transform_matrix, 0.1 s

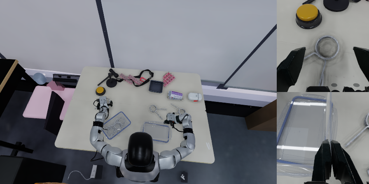R 285 -169 70, -4 74 -67, 100 6 1, 2. L 424 294 68, 81 12 -58, 15 -99 1, 80. Camera -98 10 1175, 49 3 -87, 6 -100 1
right matrix: -0.047 0.998 -0.044 0.285 0.670 0.064 0.740 -0.169 0.741 0.006 -0.672 0.070; gripper: 0.002
left matrix: 0.570 0.155 0.807 0.424 0.093 -0.988 0.123 0.294 0.816 0.005 -0.578 0.068; gripper: 0.080

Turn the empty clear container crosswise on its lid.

right matrix: -0.070 0.994 -0.082 0.287 0.661 0.108 0.742 -0.165 0.747 -0.002 -0.665 0.067; gripper: 0.000
left matrix: 0.570 0.155 0.807 0.424 0.093 -0.988 0.124 0.294 0.816 0.005 -0.578 0.068
